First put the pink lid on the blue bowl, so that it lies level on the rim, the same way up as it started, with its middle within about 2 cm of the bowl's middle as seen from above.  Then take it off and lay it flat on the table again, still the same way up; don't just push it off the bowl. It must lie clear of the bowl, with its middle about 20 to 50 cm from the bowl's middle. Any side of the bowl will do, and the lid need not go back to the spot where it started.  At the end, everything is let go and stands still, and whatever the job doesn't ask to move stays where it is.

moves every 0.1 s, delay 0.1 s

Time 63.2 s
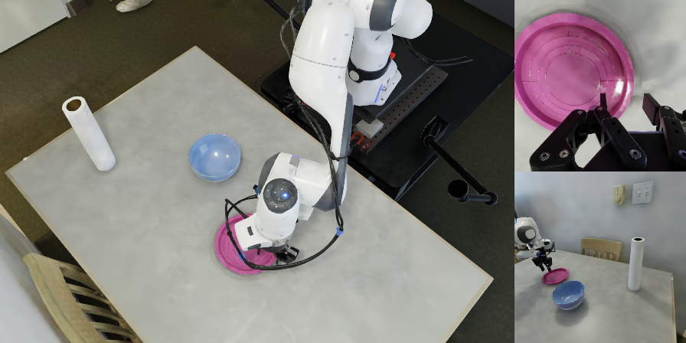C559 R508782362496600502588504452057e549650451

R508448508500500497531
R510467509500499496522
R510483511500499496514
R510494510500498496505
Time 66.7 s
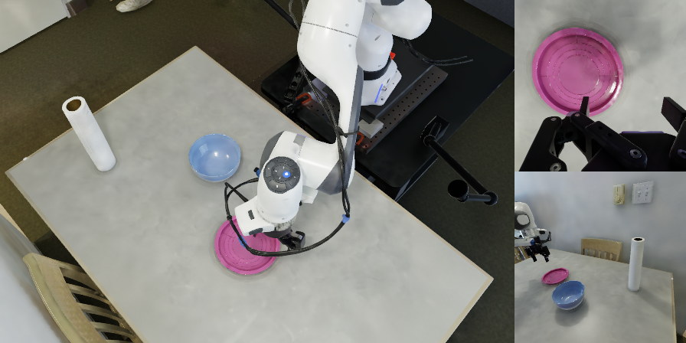C559 R510768364499600502588502453088e552643457

hold
hold
hold
hold
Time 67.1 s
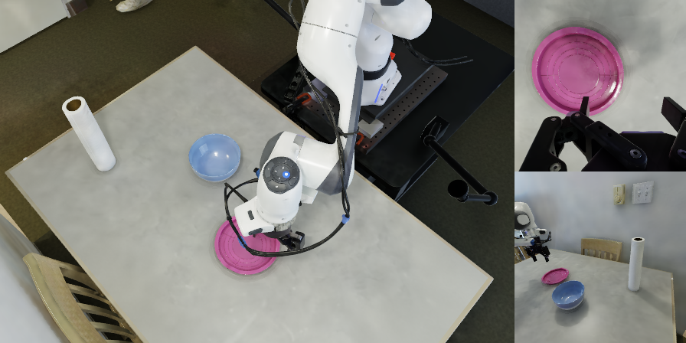C559 R510768364499600502588502453088e552643457

done
